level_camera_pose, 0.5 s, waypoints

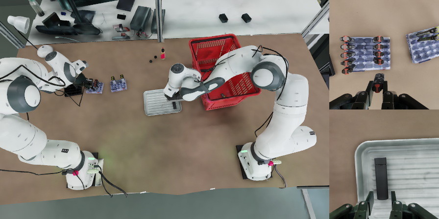R 49 1134 586, -4 100 -1, -99 -4 -13, 34. L -521 1056 640, 18 98 7, 98 -18 -3, 20. Camera 1166, -1 91 41, 100 1 0
R512784397496600499401496487034 L370764410518598507598482497020

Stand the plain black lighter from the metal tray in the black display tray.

R513784396496600500401496486034 L370766411518598506598482497000
